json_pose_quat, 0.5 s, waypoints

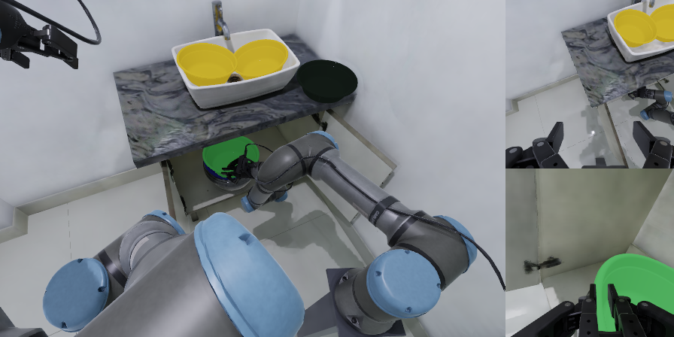R 651 87 463, 30 84 -44, 94 -20 26, 18. L 374 369 1237, 49 1 -87, 0 -100 -1, 88. Camera -108 4 1555, 58 -4 -82, -4 -100 3
{"right": {"position": [0.651, 0.087, 0.463], "rotation": [0.236, -0.615, -0.587, -0.471], "gripper": 0.018}, "left": {"position": [0.374, 0.369, 1.237], "rotation": [0.004, -0.967, 0.001, -0.254], "gripper": 0.088}}

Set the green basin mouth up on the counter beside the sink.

{"right": {"position": [0.653, 0.088, 0.479], "rotation": [0.236, -0.614, -0.586, -0.474], "gripper": 0.000}}
